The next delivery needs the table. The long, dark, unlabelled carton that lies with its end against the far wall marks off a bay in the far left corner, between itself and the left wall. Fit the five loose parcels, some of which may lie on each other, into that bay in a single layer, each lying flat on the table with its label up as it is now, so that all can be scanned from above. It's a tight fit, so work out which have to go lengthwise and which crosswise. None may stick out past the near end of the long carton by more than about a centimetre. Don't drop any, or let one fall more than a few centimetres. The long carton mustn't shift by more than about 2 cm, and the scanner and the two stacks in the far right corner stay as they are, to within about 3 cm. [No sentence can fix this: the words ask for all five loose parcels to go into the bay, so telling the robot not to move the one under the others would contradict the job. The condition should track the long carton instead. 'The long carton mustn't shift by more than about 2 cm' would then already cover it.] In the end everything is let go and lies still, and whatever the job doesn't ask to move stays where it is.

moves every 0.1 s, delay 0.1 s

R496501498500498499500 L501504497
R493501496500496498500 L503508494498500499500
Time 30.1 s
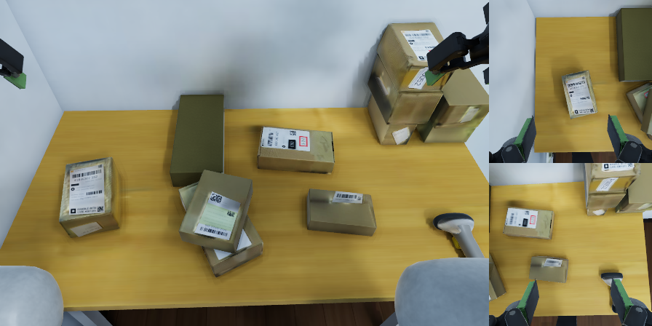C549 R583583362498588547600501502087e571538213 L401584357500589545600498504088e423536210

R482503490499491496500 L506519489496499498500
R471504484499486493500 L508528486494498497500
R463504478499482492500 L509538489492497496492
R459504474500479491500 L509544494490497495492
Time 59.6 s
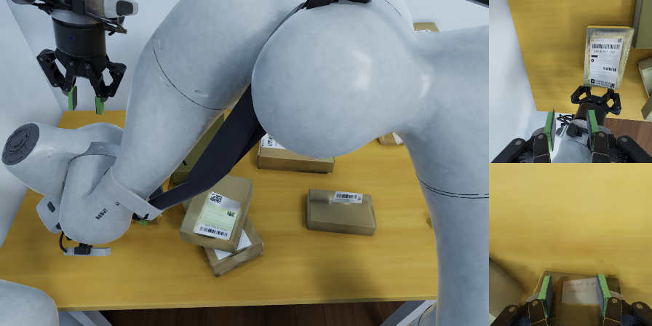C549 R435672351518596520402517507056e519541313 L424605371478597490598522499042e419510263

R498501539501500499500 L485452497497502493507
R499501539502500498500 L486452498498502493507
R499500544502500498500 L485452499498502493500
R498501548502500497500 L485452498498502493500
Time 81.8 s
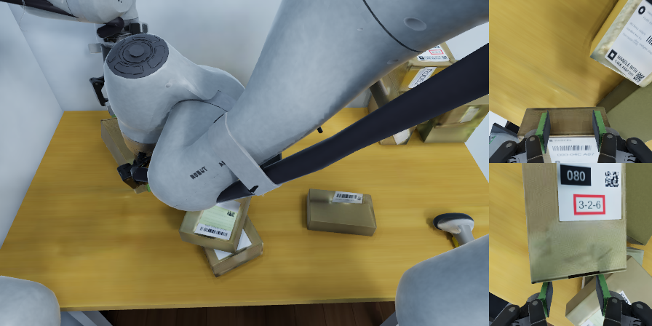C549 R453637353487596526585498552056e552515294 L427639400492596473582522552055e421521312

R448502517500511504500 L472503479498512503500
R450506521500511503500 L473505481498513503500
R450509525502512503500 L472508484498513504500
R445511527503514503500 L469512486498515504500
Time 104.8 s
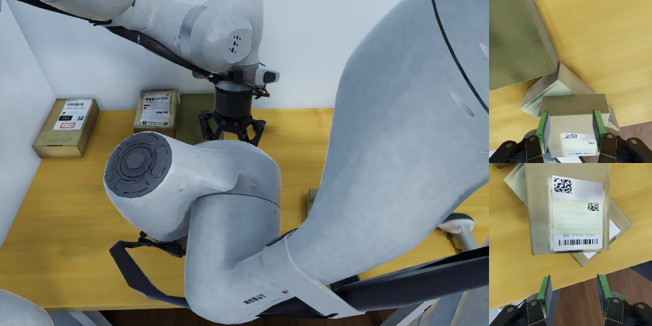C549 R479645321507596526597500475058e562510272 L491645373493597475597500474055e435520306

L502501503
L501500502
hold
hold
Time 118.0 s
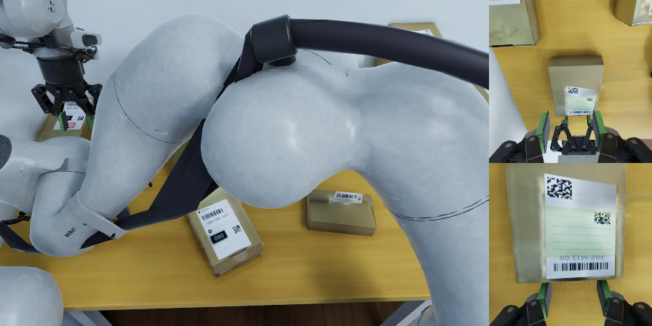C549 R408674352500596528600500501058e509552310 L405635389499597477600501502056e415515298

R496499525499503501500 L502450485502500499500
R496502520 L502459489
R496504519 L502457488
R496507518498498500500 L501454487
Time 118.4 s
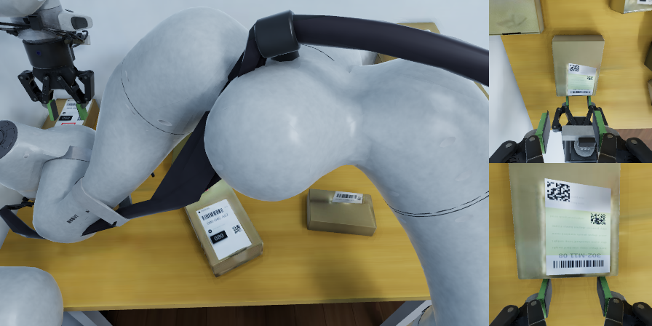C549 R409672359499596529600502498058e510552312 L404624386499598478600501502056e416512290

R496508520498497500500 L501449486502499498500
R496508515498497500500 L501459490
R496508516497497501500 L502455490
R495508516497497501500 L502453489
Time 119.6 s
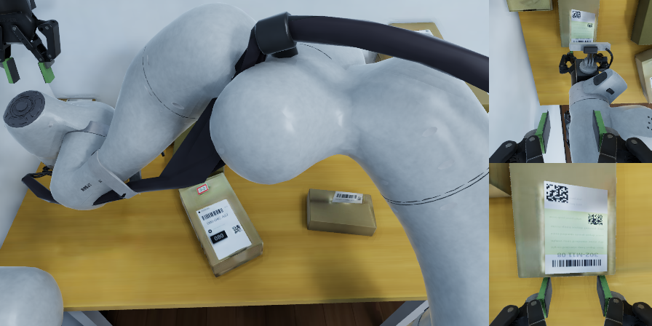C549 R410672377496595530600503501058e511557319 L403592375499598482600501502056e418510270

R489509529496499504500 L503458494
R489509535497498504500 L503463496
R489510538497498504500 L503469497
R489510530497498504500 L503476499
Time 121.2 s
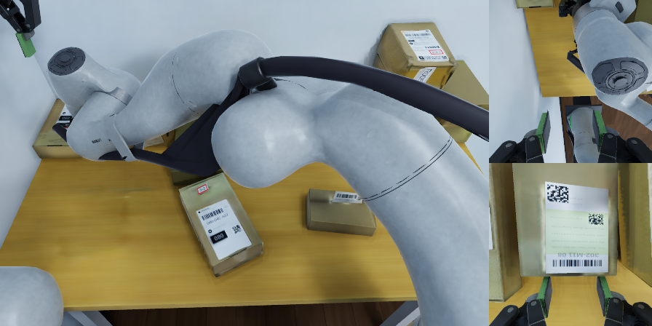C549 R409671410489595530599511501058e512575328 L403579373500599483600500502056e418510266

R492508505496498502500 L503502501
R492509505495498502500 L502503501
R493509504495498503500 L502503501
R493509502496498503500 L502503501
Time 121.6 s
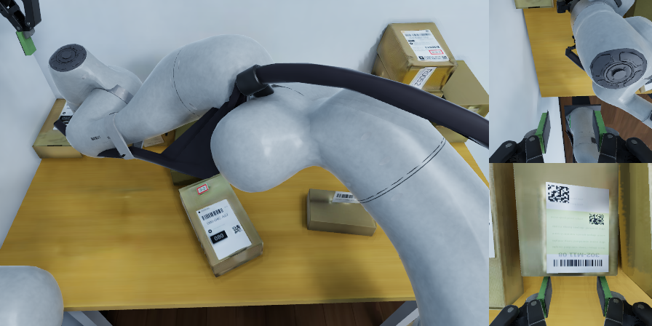C549 R409671412489595530599511502058e511577329 L403579373500599483600500502056e418510266

R494508502496499503500 L502503501
R494507502497499502500 L501503501
R495507502497499502500 L500503501
R495507502497499502500 L500503501
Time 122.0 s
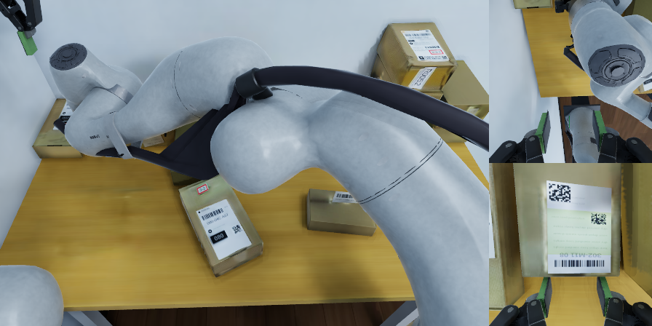C549 R408672412489595529599511502058e511579329 L403579373501599484600500502056e419510266

R495507502497499502500 L500503501
R495507502497499502500 L500502501
R495507502497498502500 L500502501
R495507502497498503500
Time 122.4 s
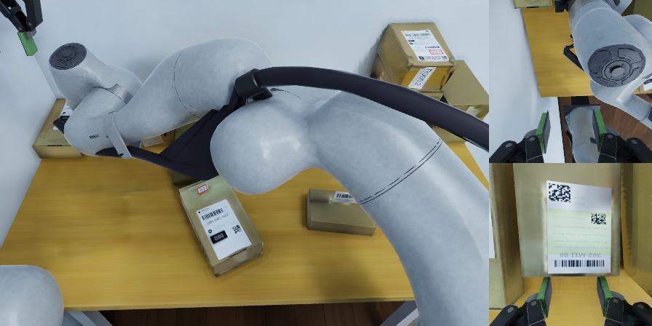C549 R408672412489595529599511502058e511579329 L403579373501599483600499502056e419510266

R495507502497499503500
R495507502497499503500
R495507502497499503500
R495507500497499503500 L500494500501498501500
R495507497497499503500 L500489501501497501500
R496503492497498502500 L500474501501493501500
R496499487497497502500 L500459500501489502500
R496498485497497502500 L500459500501489502500
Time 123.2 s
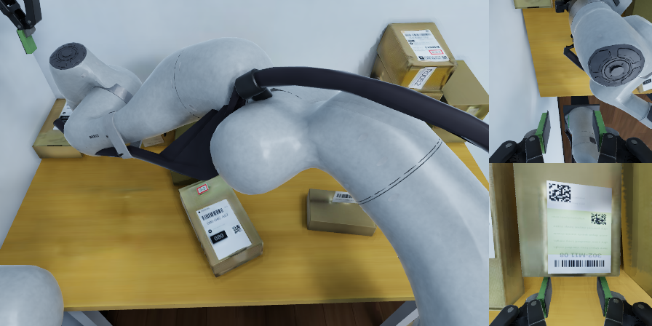C549 R408672412489595529599511502058e511578329 L403576373501599483600500505056e419510267

R502484479497492501500 L501446501501485502500
R510471472496488500500 L501436501500482502500
R522454468495482499500 L504435500500478502500
R533441466495478498500 L505439501500477503500
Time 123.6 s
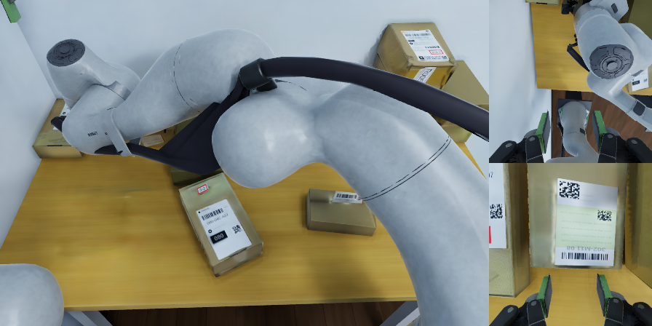C549 R407667409487595528599511508058e513573329 L403562372502599484599501516056e419510267

R538442467495478498500 L509465501500478502500
R540448468495480498500 L512488500499479502500
R537457467495481498500 L514506498498480502500
R528474470495485499500 L511509497498484502500
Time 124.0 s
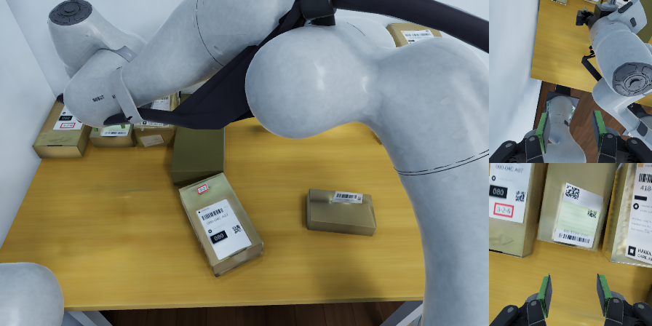C549 R417647405484596524595509528058e523553328 L407552371503599486593502537056e419510267

R525477471495486500500 L513519493499484502505
R523475473495485500500 L516528490500482502505
R524469473495483501500 L519535488501480502505
R520474477496487501500 L515530487502484502500
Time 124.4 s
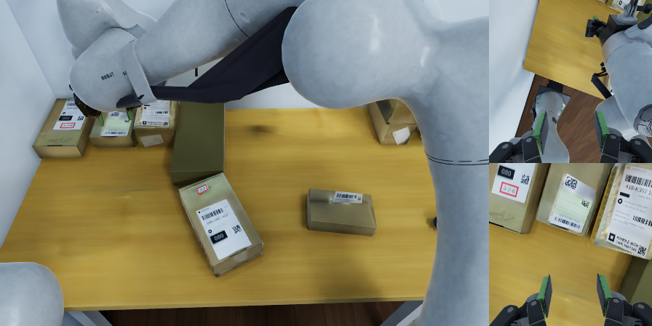C549 R423638401483596520591508541058e531542326 L411559371505598483587504549061e420510267

R523471477496487500500 L516530483503484503500
R525469475496486500500 L516530481504482503500
R526466473496483500500 L519534480504480503500
R523472476496487500500 L515527482504484503500
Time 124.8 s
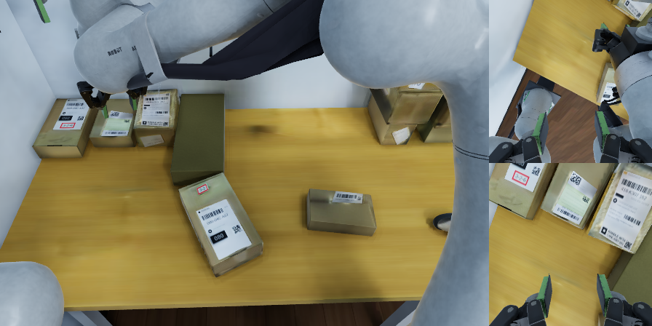C549 R428628398480596517585508553058e537535323 L417568368506598483579506561061e421510263

R527473475497486500504 L515529481503483503500
R531475473497485500500 L516531482503482503500
R534473470496483500500 L519536482503480503500
R529480475497488500500 L514528485504484503500
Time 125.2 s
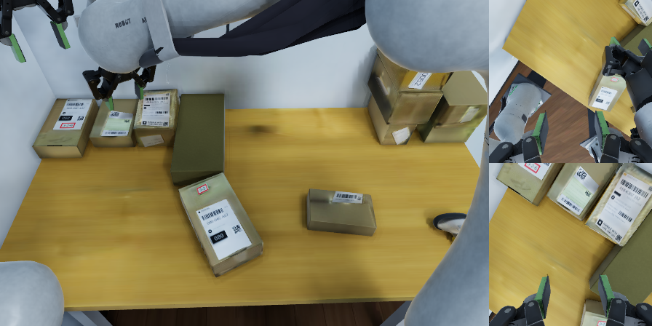C549 R435620394478597514577508564062e544528318 L422578365507598483570508571061e423511258

R532481474497488500500 L514528484504484503505
R535483472498486500500 L515529483504483503505
R540483469497484501500 L517533482504480503505
R534486474498488501500 L513526484504484503500
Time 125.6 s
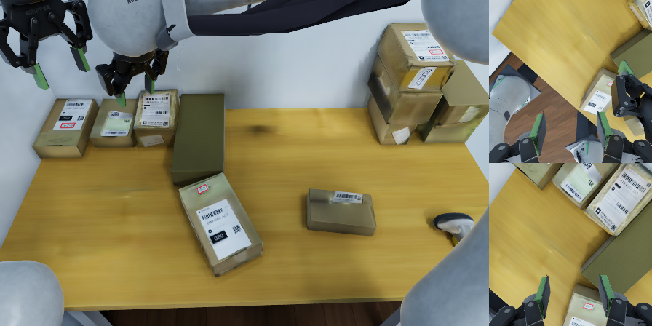C549 R444614389477597510568509573062e550522311 L427587362508598483559509580066e425511254

R537485474499488501500 L513527484503484503500
R538485472499487501500 L514528484503483503500
R541483470499484501500 L517532484503480503500
R535486475500488501500 L513526486504484503500
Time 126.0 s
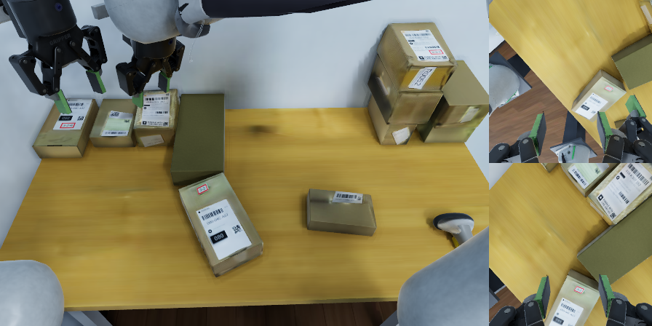C549 R454610384475597506558510581062e554516301 L433596359509598483548510587066e427512251

R537485475500488501500 L513528485504483503500
R538485473500487502500 L514529484504482503500
R542484472500484502500 L516533483503480504500
R534487478501488502500 L511525486503484504500
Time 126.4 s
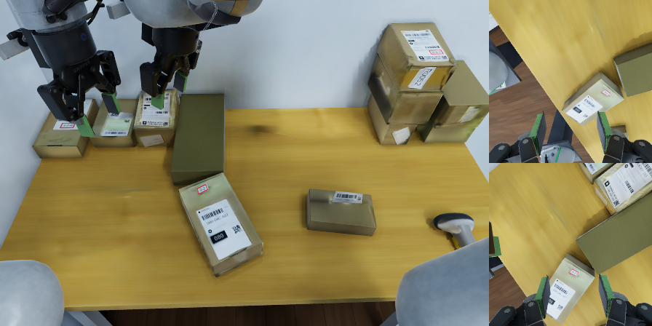C549 R464606378474597502546510588062e557512289 L438606356511598484534511593066e428513250

R535492479501488502506 L512527486503484504500
R536498477501487503506 L513528486504482503500
R539502475500485504505 L516533485504480503500
R541510476501484505500 L517536483503480504505
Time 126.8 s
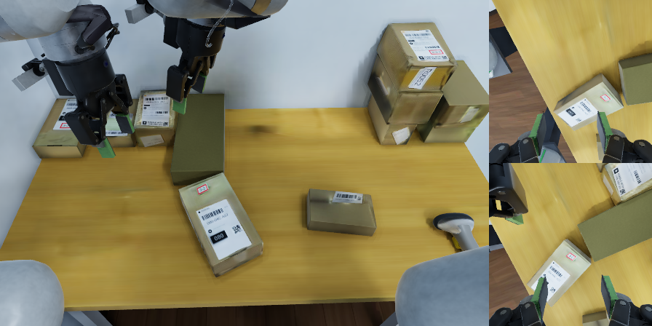C549 R473605374474597500536509593068e557511279 L443615353511598484522513597066e430513249

R540515475501484505500 L517537482503480504505
R537520474501484505500 L517536483503480504505
R525515478501488505500 L511525487503484503500
R523516479501488506500 L511525488503485503500
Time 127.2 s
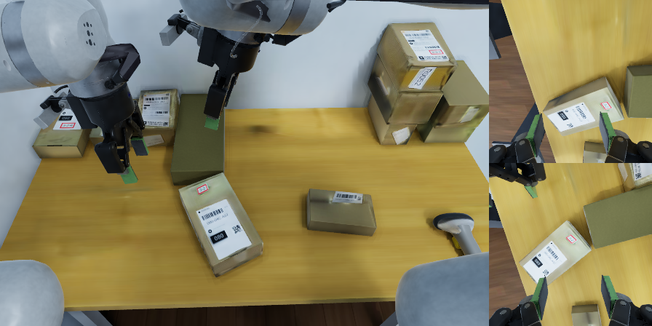C549 R486610369473596496521509597068e559510272 L449626349512598485505514599071e432514248

R523517480502487506500 L513526489503484503500
R527521479502486507500 L517531488502483503500
R522517483503489507500 L515526489502486503500
R521520484503489507500 L516528489501486502500
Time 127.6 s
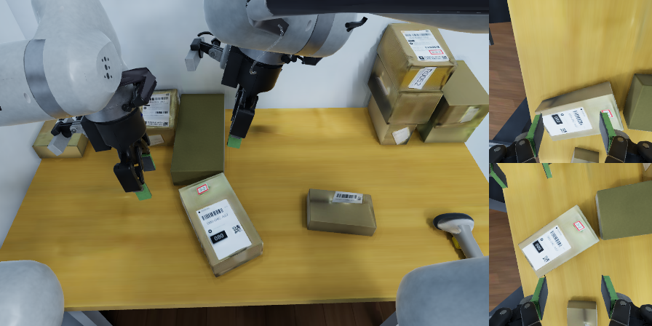C549 R494617364472596492508510599068e560510268 L453634346512598488491514599071e433514248

R520523485504487507500 L518531490501484501500
R519524485504487507500 L518533491500484501500
R516530487504486508505 L519536490500484502500
R511535490503485508505 L520537489499484501500
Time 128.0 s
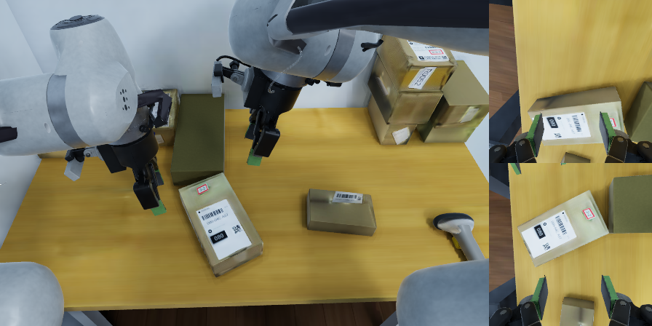C549 R503626359471595489493509599068e562510267 L458644342513599489476513596071e434514251

R504528493503488507505 L516528492500487501500
R498534497502488508500 L514525492499489501500
R493539500502487508500 L513523493500489501500
R491534502501490508500 L510517495500491501500
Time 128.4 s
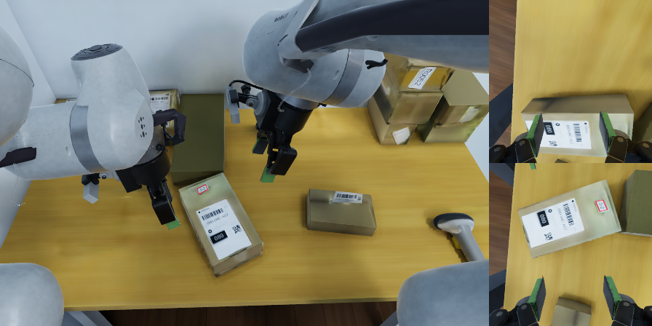C549 R506635357469594488479505598072e562510271 L462651340514598489465515593071e434512257

R491538503501490507500 L508514495501493501500
R491536504501490507500 L505510496501494501500
R492535503501490507500 L504507497501495501500
R492526503501493506500 L503505497501496501500
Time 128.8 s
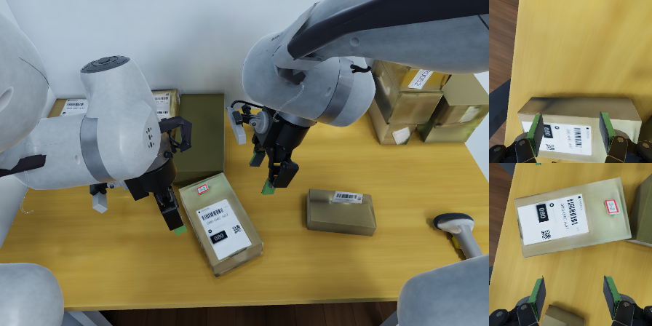C549 R506644357467593486469504595072e562510279 L464654339514598489462516591071e434512261

R492522503501495506500 L503505498502497501500
R492518504501496505500 L503505498502497501500e503501498
R491516505501496505500 L503505498502497501500e504501498
R492515505501496505500 L501505498502497502500
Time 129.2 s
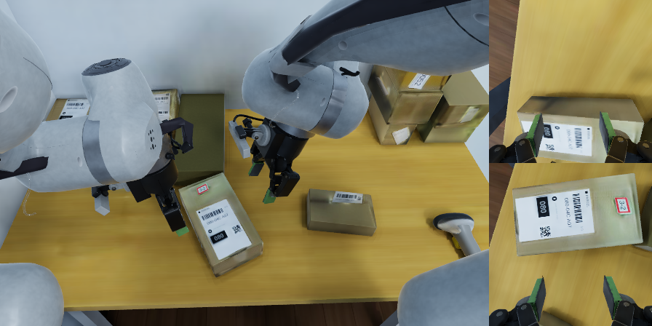C549 R506651356466593484463503593072e561511286 L465655339515598489460516590071e434512261

R491514505501497505500 L498504500502497502500
R491512506501497505500 L497503501502497502500
R491511506501498505500 L497503500501497501500
R490511507501498505500 L498503500501497501500
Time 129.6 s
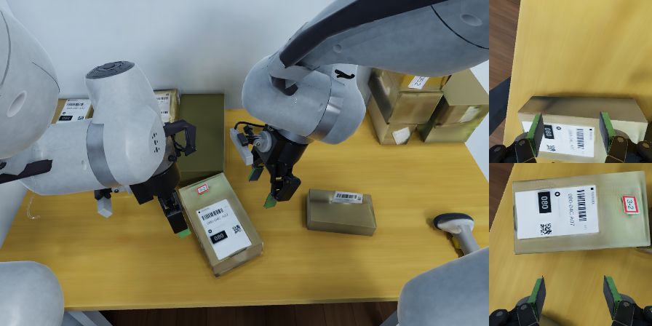C549 R507655356466592482459502591072e560512290 L465655339515598489460516590071e435512261

R490510507501498505500 L498504500501497501500
R490508507501499505500 L498504500501497501500
R490506507501500504500 L499504500501497501500
R491504507501500504500 L499503500502497501500
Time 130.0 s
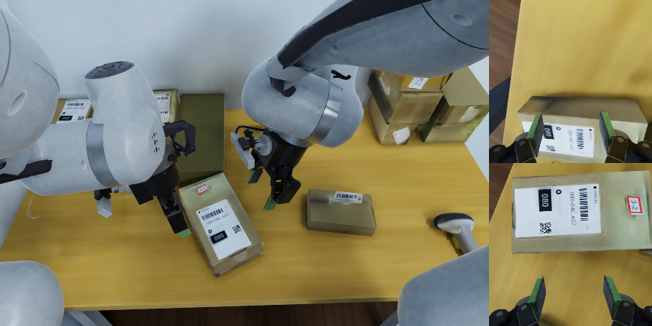C549 R506657356465592482457501590072e560512292 L465656339515598489460516590071e435512261

R491503507501500504500 L499503500502497501500
R491502506501500504500 L498503500502497502500
R491502506501501504500 L498503499502498502500
R491502506500501503500 L498503499501498502500
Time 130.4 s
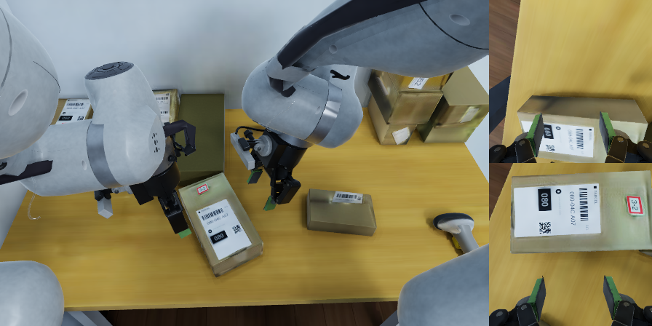C549 R506657356465592482456501590072e560512292 L466656339515598489460516590071e435512262

R492502506500501503500 L498503500501497502500
R492502506500501503500 L497502500501497502500
R492502506500501503500 L497502500501497502500
R492502506500501503500 L497502500502498502500
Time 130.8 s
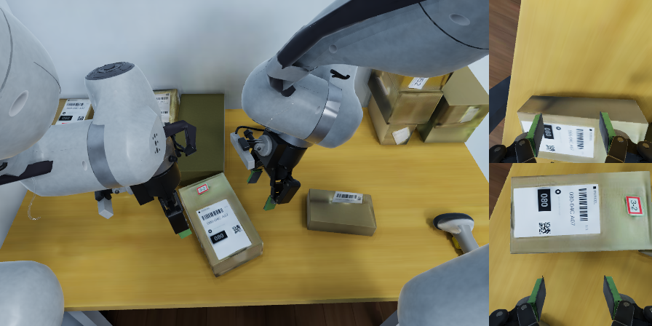C549 R506657356465592482456501590072e560512292 L466656338515598489459516590071e435512261

R492502506500501503500 L497502500
R492503505500501503500 L497502500
R494503504 L497502500
R497502502 L497502500
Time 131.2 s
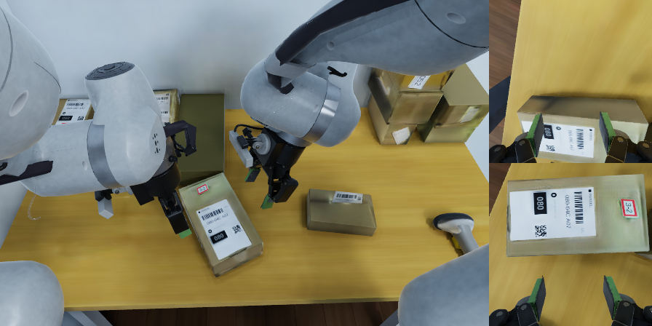C549 R505657357463591482457500590072e560513293 L466656339515598489459516590071e435512261

R499501501 L498502499
L499502499
hold
hold
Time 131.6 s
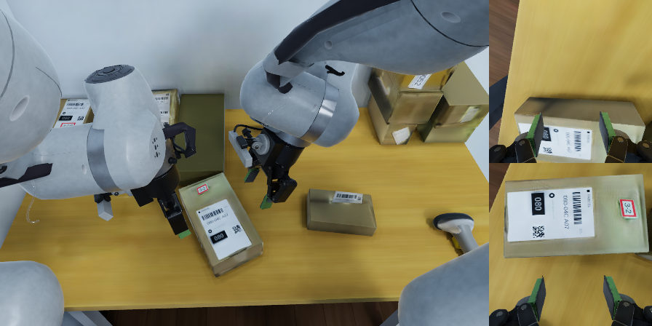C549 R504657357463591482457501591072e560513295 L465656339514599491457514589071e435512261

hold
hold
hold
hold
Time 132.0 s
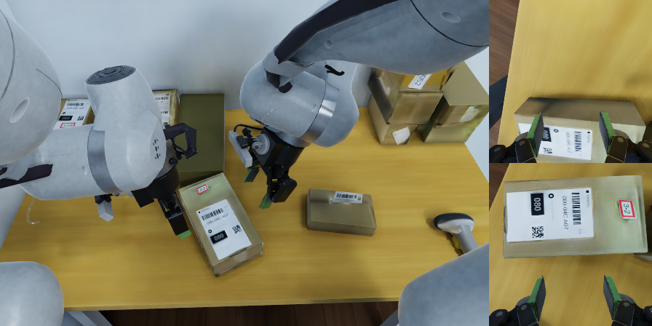C549 R504657358462591482457500590072e560513295 L465656339514599491457514589071e435512261

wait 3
R500504499 L499503500
R500508499 L499507501
R499519499 L500519501
R499531498 L502530500
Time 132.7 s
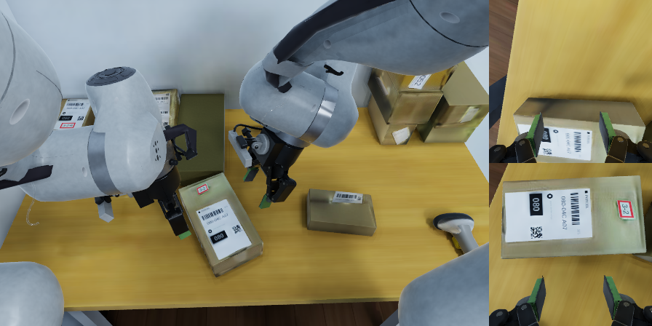C549 R504658358462591483458499591072e559514297 L465657339513599493457512589071e434512264

R498541497 L504539500
R496547496 L506545500497500499500
R494540496 L508539502496500498500
R490531497 L511532503496500497500
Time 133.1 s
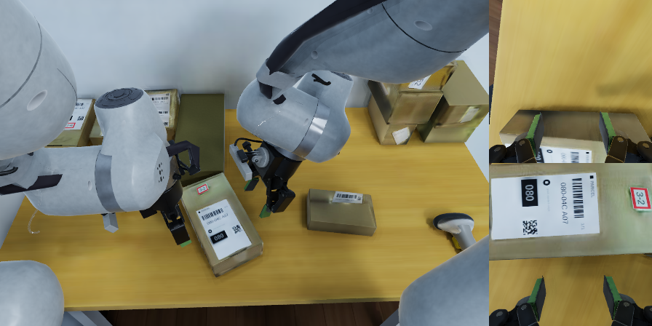C549 R505669357463591483458499591072e558516304 L464668339511599494457510590071e432512278

R486517499 L513519505496500496500
R485506499 L514508507498500497500
R485499499 L512501510
R486497498 L510497511
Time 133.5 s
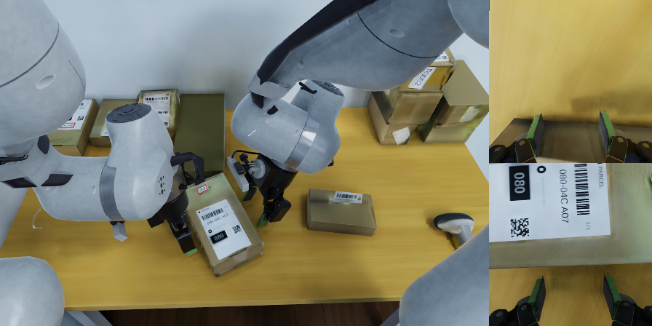C549 R503674356463591482457500590072e556519310 L467673338513599491458514590071e429513291

R485496495 L510495512500500499500
R484496493499499502500 L512495512500500498500
R482495492 L514495513500500497500
R482495491498499502500 L516494512500500497500
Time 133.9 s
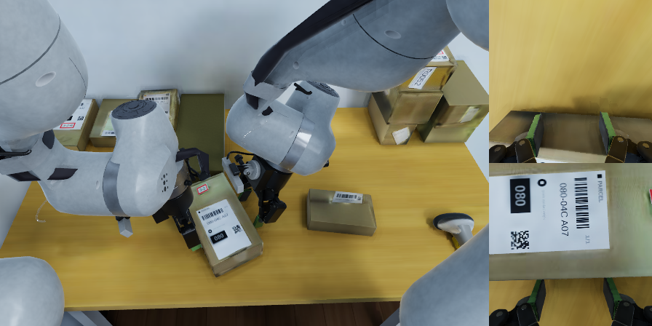C549 R500674355463591482457500590072e555519310 L469672341514599493457513590071e429513292

R482495491497499502500 L518495512500500497500
R480494489496499503500 L521494513501500496500
R478492488496499503500 L522491514501500496500
R476489486496498503500 L524488515501500496500
R476481487496498503500 L525480515501500496500
R476474487496498503500 L525472515501500495500
R476469487496498503500 L525467515501500495500
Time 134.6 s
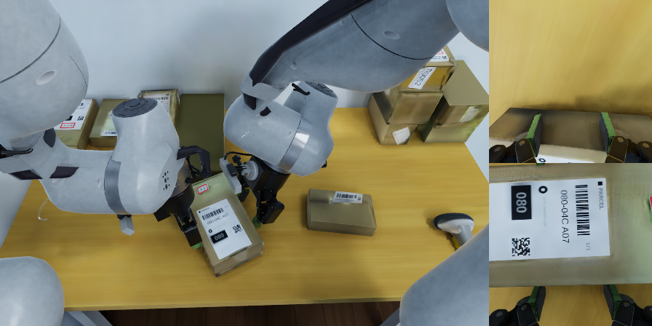C549 R499673355462591482456500590072e555519309 L470672341514599492457513589071e429513291

R477465486496499503500 L525462516502501496500
R478468485495499502500 L526465516503502497500
R479474484495499501500 L527471514503502497500
R480480482494499501500 L528476513503502496500
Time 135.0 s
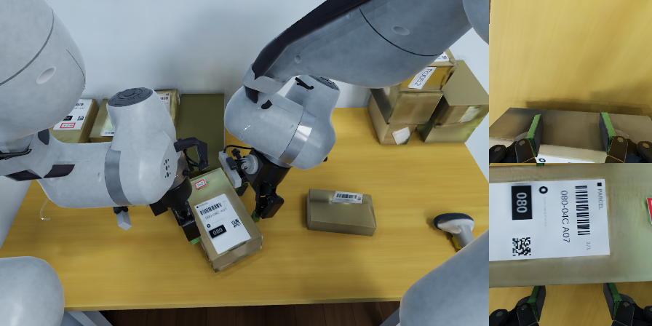C549 R498669356461590483455498590072e556518306 L469667342514599492456514589071e431512285

R480484481494500500500 L528481512502502495500
R480486481494500500500 L528483511502502495500
R480486481494500500500 L528483511502502495500
R480486481494500500500 L528483511502502495500
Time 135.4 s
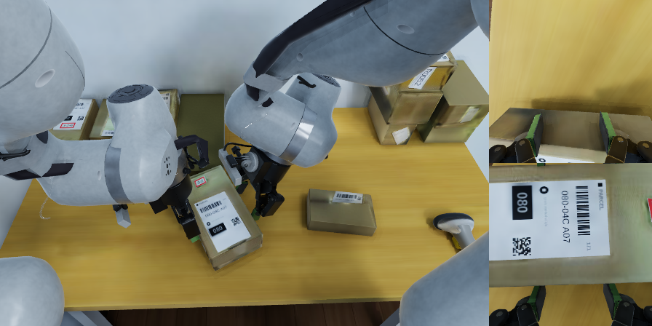C549 R498668356461590483455497589072e556517305 L469666342514599493456513589071e431512282

R480486481494500500500 L528483511502502495500
R480481481494500500500 L527477511502502495500
R480475481494500500500 L527472511501502495500
R478464483494503500500 L524461514502505495500
R476453486495506500500 L521451518502508495500
R472444490496513500500 L516443526502514494500
